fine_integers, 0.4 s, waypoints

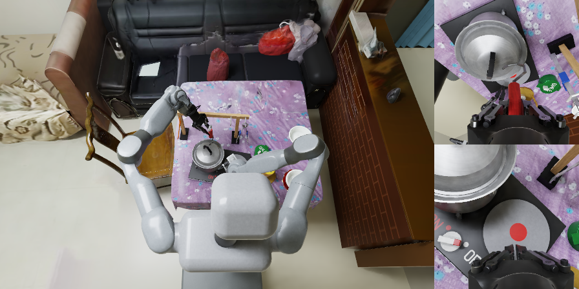R 438 -86 95, 37 -3 -93, 51 -83 23, 7. L 561 65 309, -26 -53 -81, 86 -51 6, 23. Camera -101 24 1463, 46 0 -89, 0 -100 0
43754,-8552,9541,28292,8611,5368,704,56099,6527,30889,23526,13028,-7135,2259

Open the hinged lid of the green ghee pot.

46975,-13405,8439,28577,947,6932,580,56089,6516,30907,23523,13027,-7144,0
